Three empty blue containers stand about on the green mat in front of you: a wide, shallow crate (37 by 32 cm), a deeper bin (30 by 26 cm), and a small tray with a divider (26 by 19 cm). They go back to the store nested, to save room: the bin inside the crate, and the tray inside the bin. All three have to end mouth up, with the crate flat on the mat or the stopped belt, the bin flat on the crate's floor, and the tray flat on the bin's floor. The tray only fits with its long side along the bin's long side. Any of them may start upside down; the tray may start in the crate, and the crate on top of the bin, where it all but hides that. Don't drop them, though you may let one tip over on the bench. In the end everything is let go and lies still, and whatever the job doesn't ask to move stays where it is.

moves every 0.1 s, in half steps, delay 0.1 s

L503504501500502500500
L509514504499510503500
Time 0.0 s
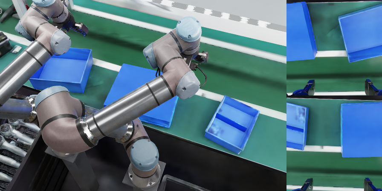C554 R548700441517588544406502534087 L424703490516588544407498538088

L521530510500522504500
L533552517500534509500
L545572522501548511500
L553590525503560514500
L557606525503570514500
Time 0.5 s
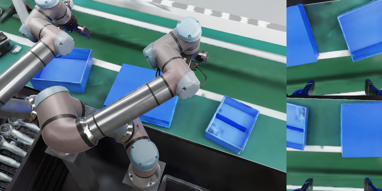C554 R548700441517588544406502534087 L428709491519589542413495549088

L559618524504578516500
L558624522505584515500
L554628518509586513500
L549626513511586513500
L542620508512582510500
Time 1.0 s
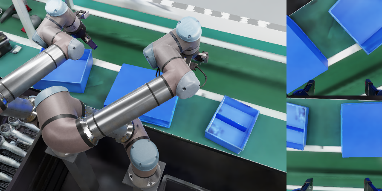C554 R548700441517588544406502534087 L437726495527590535440487579088

L536610505513576509500
L529596499513566507500
L521578498512554505500
L514558497508540503500
L508538498505526502500
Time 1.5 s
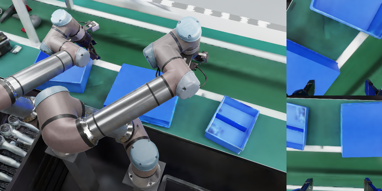C554 R548700441517588544406502534087 L442742496535589528474480595088

L504522498503516501500
L502512499500508500500
L502506499
hold
L502506499500504500500
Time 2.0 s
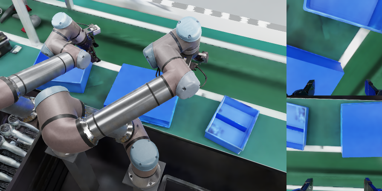C554 R548700441517588544406502534087 L443745496537589527483478596088

L504514498503510501500
L507528496507520501500
L511546495510534502500
L513562489513546500500
L514578484518558500500
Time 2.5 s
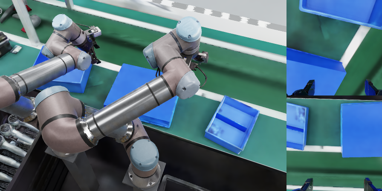C554 R548700441517588544406502534087 L444748495539589525491476597088

L513588478522568500500
L513594471526574498500
L510596466528578497500
L509594460531580496500
L505590455533580495500
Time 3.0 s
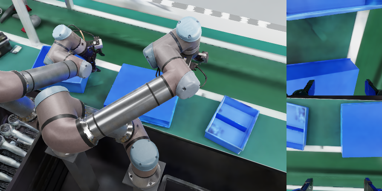C554 R548700441517588544406502534087 L446761492547586520524465591088

L503582452533576495500
L500572451533570495500
L499560453530560494500
L498548461527548496500
L498534470521536496500
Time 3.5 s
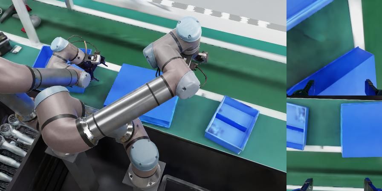C554 R548700441517588544406502534087 L446773485556581514554451568088

L499522480513522498500
L498512487508512498500
L499506494504506498500
hold
hold
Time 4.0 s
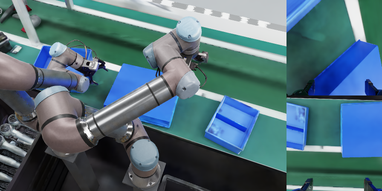C554 R548700441517588544406502534087 L446777482559580513561445557088

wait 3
R500502500
R503506501500496500500
R506512504497492499500
R510522506496484500500
R516532510496478500500
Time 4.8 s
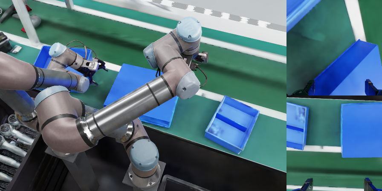C554 R549700441517588544405502532087 L446777482559579513561445557088

R520542513494472501500
R522550513494464501500
R526560516493458499500
R526568516493452499500
R529576517494448501500
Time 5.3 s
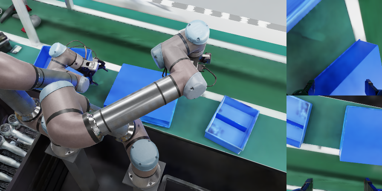C554 R552706443510589544401503517087 L446777482559579513561445557088

R529582519496444500500
R529588519498438501500
R529594517500434500500
R527598518503432501500
R526602516505430502500
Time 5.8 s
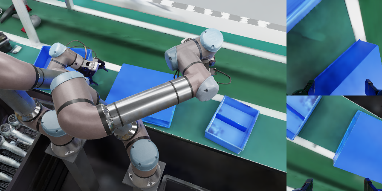C554 R556719446497591542401503486087 L446777482559579513561445557088

R523606515507428501500
R520608513512426501500
R517608512516426501500
R513608509519426502500
R511608508523428502500
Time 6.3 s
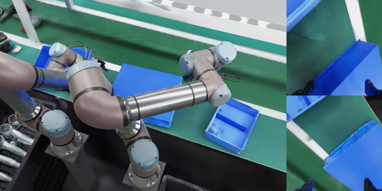C554 R559735448480589542413504451087 L446777482559579513561445557088

R508606507525428501500
R504604504530430501500
R502602504531432500500
R499598503534436501500
R496594502536440500500
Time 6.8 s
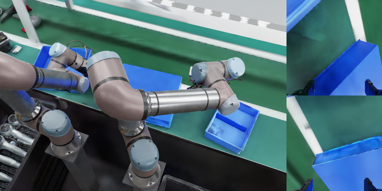C554 R560751449464583543437512423087 L446777482559579513561445557088

R494590501538442499500
R491584500538446499500
R488580499538450499500
R488574499538454499500
R487568500537460497500
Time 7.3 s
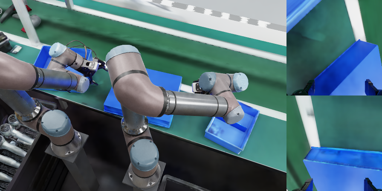C554 R559764449451575545463528412087 L446777482559579513561445557088

R487560500535464498500
R488554499532468497500
R488548499530472498500
R490542498528476497500
R490534498523480497500
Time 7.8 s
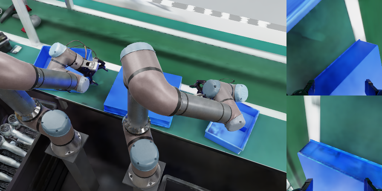C554 R558773449443567547480544413087 L446777482559579513561445557088

R493526499519486497500
R495518498513490500500
R497512499509494500500
R498508501
R498504501
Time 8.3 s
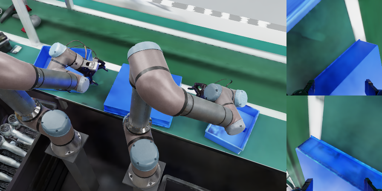C554 R556777449440563549487552416087 L446777482559579513561445557088

hold
hold
hold
hold
hold
R500504500500500500460 L500506500500500500460
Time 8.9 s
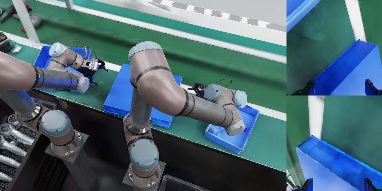C554 R556777449439563549487553416087 L446777482559579513561445557088

R499508503500500500460 L503510501500500500460
R497514504500500500460 L504516500500500500460
R496516506 L504520500
R495518507500500500460 L504524500498500501460
R493518508500500500460 L505524502498500501460
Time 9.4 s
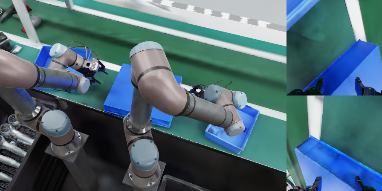C554 R556779449439562549487553416054 L447778482560579513561445557053

R495518507499500498460 L505524502498498501460
R495518507499498498460 L505524502500498500460
R493520508499498498461 L506524499500498500465
R493520508500498500475 L506524499500500500480
R490526512500498500489 L509528500500500500492
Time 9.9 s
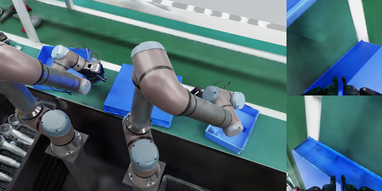C554 R555781450439563549487553416009 L448781482560579513561445557008

R487532515500500500493 L513532503500500500493
R484534517 L515536504
R482536518 L517538503
R482534518 L517538503498498501500
R482532518 L514534502
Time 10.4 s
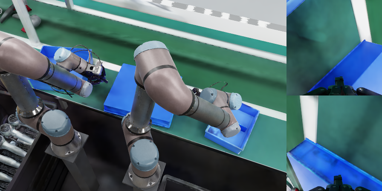C554 R553786452439563549487553416000 L450786483560579513561445557001

R483528515500498500500 L512528501
R483524515 L510524502
R484522512 L510520502
R484518512 L509518500
R486516512 L507516501
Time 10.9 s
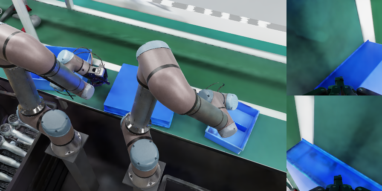C554 R551790455439563549488553416000 L452790483559579513560445558001

R486514512 L507514501
R487514511 L507512501
R491510509 L504510500
R492506506 L506504499
R491502504 L505500497
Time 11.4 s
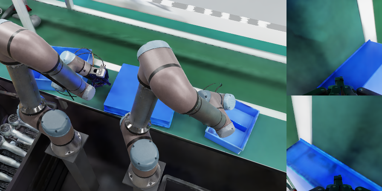C554 R549792456439563548488553416000 L453791484559579513560445558001

R490500503 L505498497
R489500501 L507496496
R491498500 L507494496
R491498500 L505496497
R494498501 L504496496
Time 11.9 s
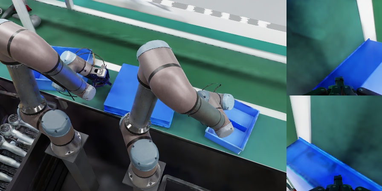C554 R548793456439562548488553416000 L454791483559579513561445558001

R492498502 L504496496
R492498502 L504496496
R492498502 L504496496
R491498500 L505496497
R493498499 L505496497
